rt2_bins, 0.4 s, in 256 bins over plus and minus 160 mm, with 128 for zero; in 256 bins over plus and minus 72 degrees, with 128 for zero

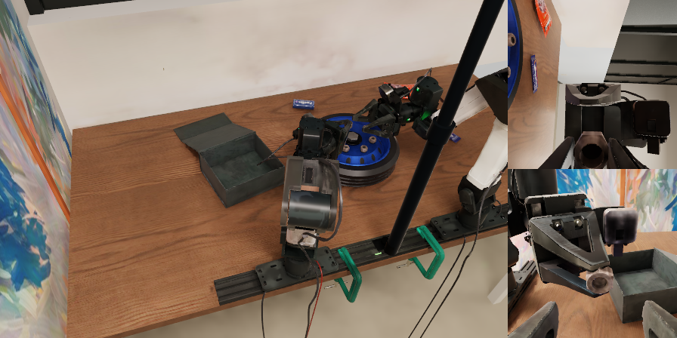R 260 -23 228, -3 100 0, 100 3 -4, 52. L 256 28 231, 52 -86 -3, 3 -2 100, 20. Camera -487 511 912, 68 -21 -70, -29 -96 0

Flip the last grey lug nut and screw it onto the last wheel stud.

0 128 147 126 128 128 128 117 128 128 128 128 128 128 220
